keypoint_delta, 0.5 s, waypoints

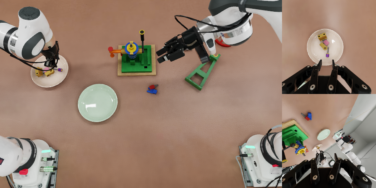R 60 757 420, -86 41 -31, 2 -57 -82, 60. L -443 942 499, -13 99 -1, 12 3 99, 42. Camera 1039, -2 94 33, 100 2 0

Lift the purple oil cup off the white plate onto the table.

R500500500500497497500502504 L499525491506498510490500504
